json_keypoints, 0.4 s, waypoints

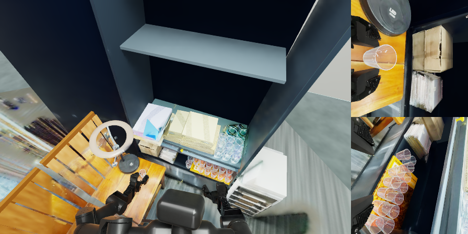R 371 -224 175, 80 13 -59, 17 -99 0, 82. L 471 276 34, 81 -22 -54, -26 -97 0, 45. Camera -48 33 1397, 63 0 -78, 2 -100 2
{"right": {"points": [274.9, -239.6, 245.7, 362.0, -173.0, 175.1, 379.0, -274.0, 175.1]}, "left": {"points": [373.4, 302.5, 99.3, 462.4, 245.0, 34.3, 479.3, 307.6, 34.4]}}

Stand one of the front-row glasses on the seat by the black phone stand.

{"left": {"points": [373.8, 303.5, 99.7, 460.2, 238.4, 34.0, 481.2, 316.2, 34.0]}}
